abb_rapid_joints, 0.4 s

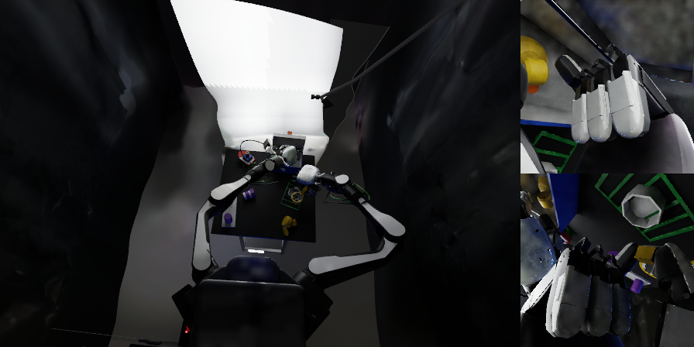R joints -19 -47 67 -97 30 21, 431 -197 102, -35 35 -87, -71 -70 0, 16, tips 40 92 66, 43 51 71, 23 74 5, 38 72 -10, 49 71 -26. L joints 14 -116 122 126 -10 -3, 634 -77 68, 22 15 -96, 47 -88 -3, 28, tips 34 -100 74, 34 -45 76, 17 -76 7, 31 -76 -4, 42 -80 -24. Camera -171 -5 1272, 51 2 -86, 4 -100 0
T_ROB_R: MoveAbsJ [-19.3,-47.0,67.4,-97.2,30.2,21.3], vmax, fine, tool0;
T_ROB_R: g_MoveTo 15.6;
T_ROB_R: Set_thumb [40.4,92.3,65.8];
T_ROB_R: Set_index [43.0,50.8,70.8];
T_ROB_R: Set_middle [23.0,74.3,4.5];
T_ROB_R: Set_ring [38.1,71.8,-9.5];
T_ROB_R: Set_little [49.5,70.5,-26.0];
T_ROB_L: MoveAbsJ [14.1,-115.5,122.4,125.7,-10.0,-3.3], vmax, fine, tool0;
T_ROB_L: g_MoveTo 28.1;
T_ROB_L: Set_thumb [33.8,-99.6,74.1];
T_ROB_L: Set_index [34.4,-44.9,75.7];
T_ROB_L: Set_middle [17.2,-76.4,7.4];
T_ROB_L: Set_ring [31.0,-75.6,-3.7];
T_ROB_L: Set_little [42.3,-79.5,-24.2];

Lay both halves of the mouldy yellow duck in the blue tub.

T_ROB_R: MoveAbsJ [-7.8,-51.5,72.9,-113.7,36.9,24.5], vmax, fine, tool0;
T_ROB_R: g_MoveTo 0.0;
T_ROB_R: Set_thumb [40.4,92.4,65.8];
T_ROB_R: Set_index [43.0,50.6,70.8];
T_ROB_L: MoveAbsJ [9.8,-110.5,115.2,148.6,-11.5,-26.0], vmax, fine, tool0;
T_ROB_L: g_MoveTo 34.9;
T_ROB_L: Set_thumb [33.8,-99.3,74.0];
T_ROB_L: Set_index [34.5,-45.4,75.6];
